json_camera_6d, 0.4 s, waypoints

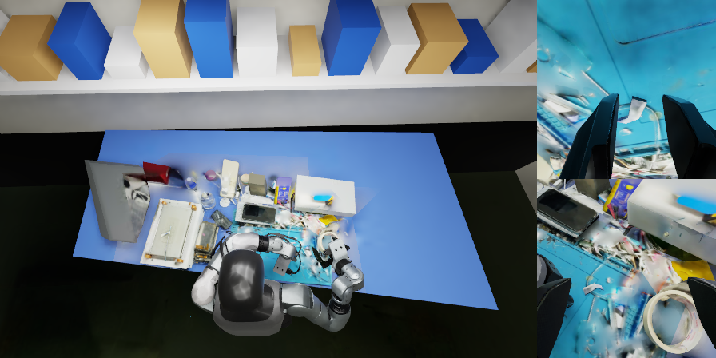R 207 243 940, -39 -44 81, 90 -36 23, 82. L 80 315 1079, 5 32 95, -90 -39 18, 30. Camera 1157, 2 -41 -91
{"right": {"position": [0.207, 0.243, 0.940], "rotation": [-0.191, -0.824, -0.533, 0.903, -0.360, 0.234], "gripper": 0.082}, "left": {"position": [0.080, 0.315, 1.079], "rotation": [-0.425, 0.865, -0.268, -0.904, -0.389, 0.178], "gripper": 0.030}}

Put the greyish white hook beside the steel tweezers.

{"right": {"position": [0.207, 0.243, 0.940], "rotation": [-0.191, -0.824, -0.533, 0.903, -0.361, 0.234], "gripper": 0.082}, "left": {"position": [0.099, 0.285, 1.093], "rotation": [-0.632, 0.762, -0.144, -0.767, -0.587, 0.259], "gripper": 0.030}}
